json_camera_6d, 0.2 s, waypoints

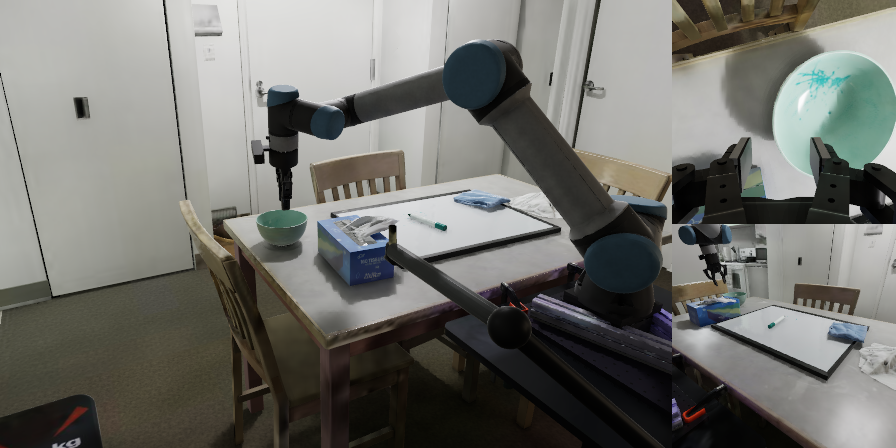R -139 -66 1354, -4 85 53, -22 -53 82, 42. Camera 596, 0 -93 -37
{"arm": {"position": [-0.139, -0.066, 1.354], "rotation": [-0.974, 0.085, -0.210, -0.223, -0.527, 0.820], "gripper": 0.042}}

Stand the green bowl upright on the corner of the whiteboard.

{"arm": {"position": [-0.139, -0.041, 1.365], "rotation": [-0.976, 0.075, -0.203, -0.211, -0.530, 0.821], "gripper": 0.042}}
